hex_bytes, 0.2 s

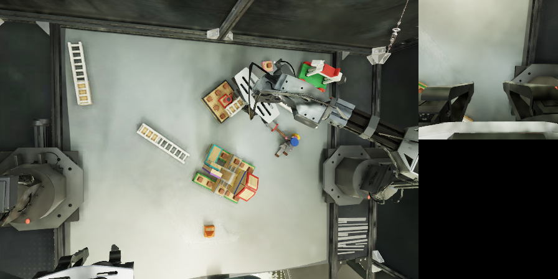R 262 672 85, 1 100 -2, -64 2 77, 31. L -99 513 -242, 2 100 -5, -100 2 -1, 42. Camera 711, 24 97 -4, 97 -24 0

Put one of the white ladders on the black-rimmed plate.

81D83477C7A5826801FFF800800800800800800383
